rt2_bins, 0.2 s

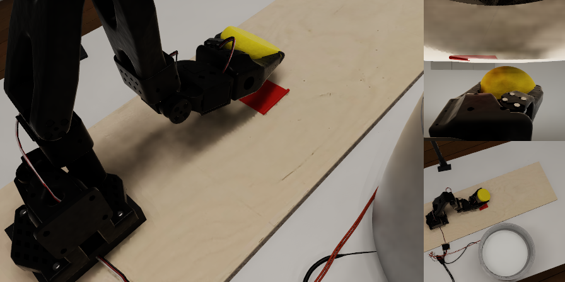R 276 -13 40, 96 -6 -26, 7 100 -1, 67. Camera -3 -249 311, 39 52 -76, 71 -70 -11

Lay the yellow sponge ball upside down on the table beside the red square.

0 123 138 122 128 119 137 178
